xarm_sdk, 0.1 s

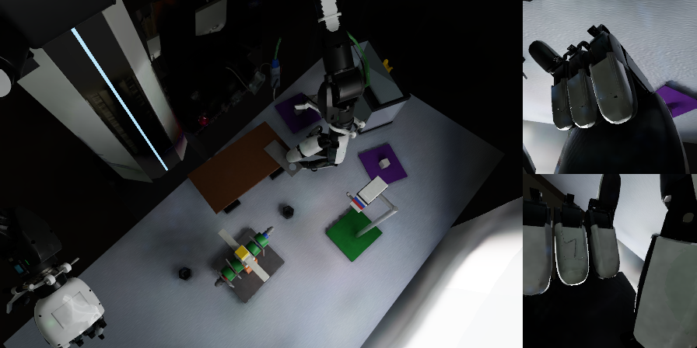R 326 -344 129, 0 10 -99, -100 4 1, 45, tips 39 102 69, 40 33 75, 23 74 8, 39 72 -5, 53 72 -17. L 345 237 78, 4 -91 -41, 38 39 -84, 31, tips 30 -101 72, 31 -44 75, 19 -74 9, 32 -73 -5, 47 -73 -20. Camera 541 -50 857, -27 23 -93, 65 76 0
right.set_servo_cartesian([325.8, -344.0, 128.6, 179.6, 5.8, -92.5])
right.set_gripper_position(401)
right.move_thumb(38.9, 102.4, 68.8)
right.move_index(39.7, 33.3, 74.9)
right.move_middle(23.4, 73.8, 8.2)
right.move_ring(38.6, 71.8, -4.9)
right.move_little(52.8, 72.4, -16.7)
left.set_servo_cartesian([344.8, 236.6, 78.0, -115.9, 21.4, 172.5])
left.set_gripper_position(279)
left.move_thumb(30.2, -100.6, 71.8)
left.move_index(30.9, -43.8, 74.6)
left.move_middle(19.5, -73.8, 8.8)
left.move_ring(32.0, -72.8, -4.8)
left.move_little(47.3, -72.7, -19.9)

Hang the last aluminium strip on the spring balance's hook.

right.set_servo_cartesian([325.7, -343.8, 128.5, 179.6, 5.9, -92.5])
right.set_gripper_position(450)
right.move_thumb(38.9, 101.8, 68.7)
right.move_index(39.8, 34.2, 74.7)
left.set_servo_cartesian([337.9, 223.5, 79.5, -115.7, 21.6, 171.8])
left.set_gripper_position(227)
left.move_thumb(30.1, -100.9, 71.8)
left.move_index(30.9, -43.5, 74.7)
